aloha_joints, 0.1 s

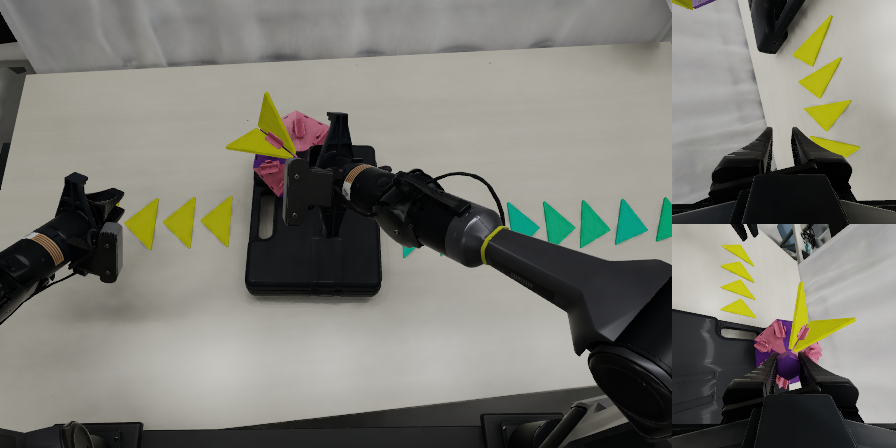R joints 40 100 -61 -5 3 -54, 371 11 186, 62 51 -59, 72 -7 70, 26. L joints 22 96 -26 60 -44 66, 353 300 108, 80 -33 -51, -46 22 -86, 24. Camera -4 2 762, 44 -5 -90, -3 -100 4
[0.388, 1.681, -0.448, 1.056, -0.765, 1.159, 0.24, 0.704, 1.740, -1.066, -0.089, 0.053, -0.940, 0.26]

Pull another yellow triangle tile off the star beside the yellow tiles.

[0.244, 1.542, -0.396, 0.975, -0.733, 1.168, 0.22, 0.610, 1.739, -0.941, -0.682, -0.327, -0.680, 0.00]
